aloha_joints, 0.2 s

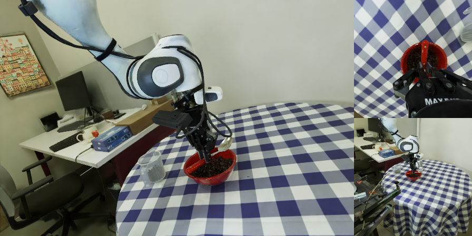R joints 4 38 -16 -116 20 149 -3, 567 -127 79, -4 3 -100, 41 91 2, 14. Camera 133 -399 382, 76 57 -30, 49 -82 -31
[0.064, 0.656, -0.275, -2.024, 0.355, 2.601, -0.049, 0.17]

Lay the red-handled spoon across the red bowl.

[0.091, 0.648, -0.291, -2.038, 0.346, 2.592, -0.002, 0.01]
